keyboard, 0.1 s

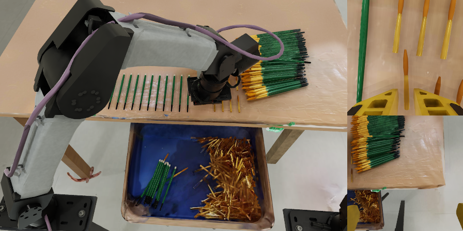R 381 251 329, 4 89 46, 100 0 -7, 94. L 66 548 400, -4 94 33, 100 1 9, 15. Camera 561, -3 84 53, 100 4 0

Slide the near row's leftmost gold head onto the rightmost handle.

L> x5
